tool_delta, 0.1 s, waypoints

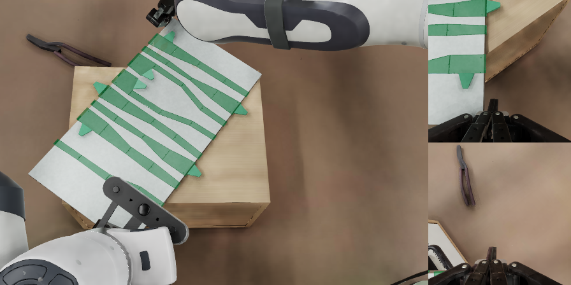R -27 709 549, -20 97 16, 57 -2 82, 1. L -45 709 112, 18 94 28, 82 1 -57, 0. Camera 917, 9 92 38, 100 -10 0

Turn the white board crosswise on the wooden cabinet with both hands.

R453520487501488518499 L490475499494489518501
